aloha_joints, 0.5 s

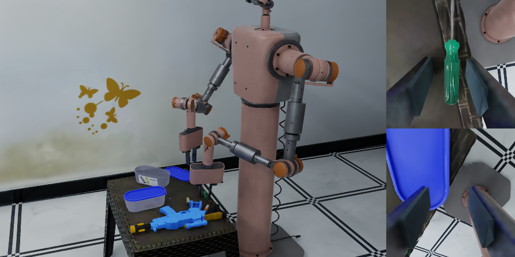R joints 122 -87 -133 -90 25 111 108, 301 -124 72, 0 0 -100, -87 -50 0, 37. L joints -99 -82 153 -99 -21 85 39, 317 111 16, -5 -25 -97, -98 22 -1, 33. Camera 934 1684 941, -32 -88 -34, -94 34 0
[-1.735, -1.429, 2.663, -1.736, -0.369, 1.477, 0.686, 0.42, 2.124, -1.521, -2.324, -1.573, 0.433, 1.940, 1.877, 0.48]

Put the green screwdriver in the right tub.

[-1.712, -1.448, 2.635, -1.734, -0.349, 1.493, 0.700, 0.07, 2.124, -1.521, -2.324, -1.573, 0.433, 1.940, 1.877, 0.47]
